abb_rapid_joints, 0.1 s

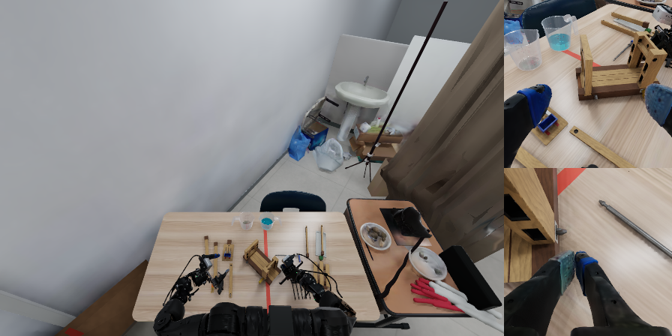R joints 20 30 -55 61 33 10 -4, 329 -81 30, 57 50 -65, 66 -75 1, 0. L joints 2 -64 30 70 -25 -43 -45, 280 217 185, 60 -77 -20, -79 -61 0, 79. Camera -109 75 1221, 70 2 -71, 3 -100 1
T_ROB_R: MoveAbsJ [19.9,30.3,-55.1,61.3,32.9,10.3,-3.9], vmax, fine, tool0;
T_ROB_R: g_MoveTo 0.0;
T_ROB_L: MoveAbsJ [1.8,-64.4,29.6,70.3,-25.1,-42.6,-44.8], vmax, fine, tool0;
T_ROB_L: g_MoveTo 79.1;

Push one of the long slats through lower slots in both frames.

T_ROB_R: MoveAbsJ [19.6,30.6,-54.8,62.0,32.9,9.4,-4.1], vmax, fine, tool0;
T_ROB_L: g_MoveTo 80.0;
